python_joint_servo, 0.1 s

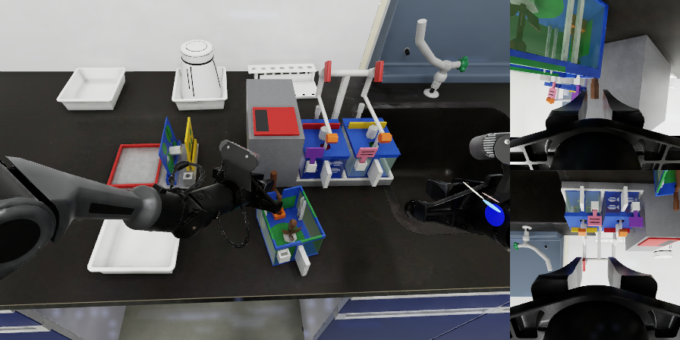R joints 4 42 -32 1 28 0, 253 -289 276, 84 4 -55, -5 100 -1, 30. L joints -39 119 -58 9 -30 -11, 398 -43 110, 65 -63 -43, 65 75 -12, 20. Camera 2 -3 604, 66 -3 -75, -2 -100 3
right.servo_j([0.067, 0.725, -0.559, 0.013, 0.489, -0.005])
right.gripper.move(0.030)
left.servo_j([-0.675, 2.082, -1.016, 0.152, -0.525, -0.189])
left.gripper.move(0.020)

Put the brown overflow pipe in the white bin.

left.servo_j([-0.676, 2.084, -1.023, 0.150, -0.518, -0.189])
left.gripper.move(0.022)
